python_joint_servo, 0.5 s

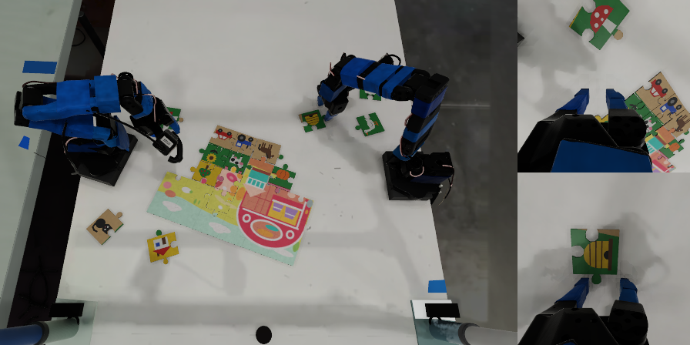R joints 46 17 12 61 -23, 149 -146 21, 1 1 -100, 93 38 1, 32. L joints -32 -49 62 65 17, 46 180 57, 7 -19 -98, 55 -81 20, 17. Camera -262 -18 636, 37 2 -93, 8 -100 1
right.servo_j([0.803, 0.304, 0.203, 1.058, -0.409])
right.gripper.move(0.032)
left.servo_j([-0.564, -0.855, 1.081, 1.142, 0.298])
left.gripper.move(0.017)

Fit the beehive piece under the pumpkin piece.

right.servo_j([0.808, 0.320, 0.217, 1.033, -0.421])
right.gripper.move(0.027)
